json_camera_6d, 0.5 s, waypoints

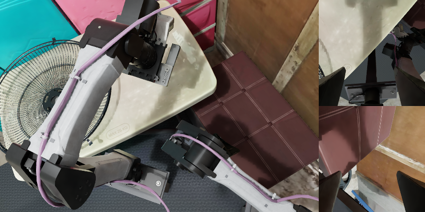R 275 194 938, 78 -22 59, 36 -61 -71, 87. L -16 -79 640, 30 0 95, 90 32 -29, 77. Camera 1473, -17 -36 -92
{"right": {"position": [0.275, 0.194, 0.938], "rotation": [-0.515, -0.761, 0.394, 0.359, -0.609, -0.707], "gripper": 0.087}, "left": {"position": [-0.016, -0.079, 0.640], "rotation": [0.305, -0.948, -0.094, 0.904, 0.319, -0.286], "gripper": 0.077}}

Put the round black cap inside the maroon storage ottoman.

{"right": {"position": [0.278, 0.198, 0.934], "rotation": [-0.482, -0.775, 0.409, 0.381, -0.606, -0.698], "gripper": 0.087}, "left": {"position": [-0.016, -0.079, 0.639], "rotation": [0.303, -0.948, -0.094, 0.904, 0.318, -0.286], "gripper": 0.076}}
